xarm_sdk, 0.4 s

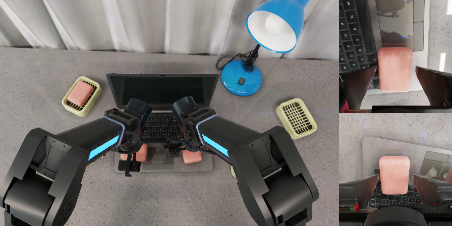R 341 -86 36, 0 1 -100, -15 99 1, 69. L 338 84 36, -1 -2 -100, -100 10 1, 69. Camera 152 -3 844, 36 -2 -93, -2 -100 2
right.set_servo_cartesian([340.5, -85.9, 35.9, 179.6, 0.3, -171.1])
right.set_gripper_position(699)
left.set_servo_cartesian([337.6, 83.5, 35.5, 179.7, -1.0, -95.7])
left.set_gripper_position(697)

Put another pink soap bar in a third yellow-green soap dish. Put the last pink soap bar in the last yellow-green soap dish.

right.set_servo_cartesian([338.3, -85.1, 33.6, 179.2, 0.0, -171.3])
right.set_gripper_position(714)
left.set_servo_cartesian([337.4, 86.3, 33.7, 179.9, -0.2, -95.8])
left.set_gripper_position(712)
